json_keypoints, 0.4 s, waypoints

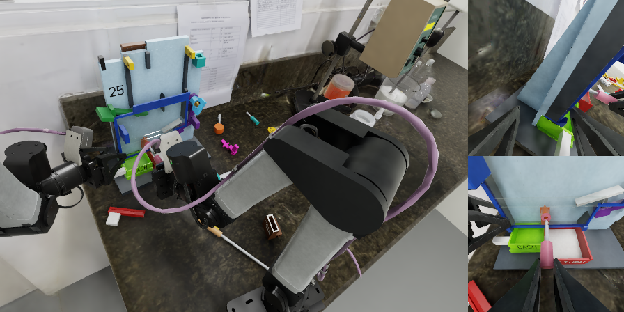R 359 -98 76, 85 17 -50, 20 -98 -1, 14. L 439 5 61, 51 -84 -18, -77 -54 34, 60. Camera -34 6 597, 54 -41 -74, -41 -89 20
{"right": {"points": [257.7, -118.8, 136.3, 355.9, -81.1, 76.2, 362.7, -114.5, 75.9]}, "left": {"points": [377.9, 105.7, 82.9, 407.9, -16.9, 74.9, 469.7, 26.2, 47.7]}}

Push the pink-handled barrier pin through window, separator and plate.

{"right": {"points": [262.3, -117.2, 138.3, 362.2, -86.4, 78.5, 366.2, -106.0, 78.4]}, "left": {"points": [378.0, 105.8, 82.9, 408.1, -16.8, 74.8, 469.6, 26.1, 47.6]}}
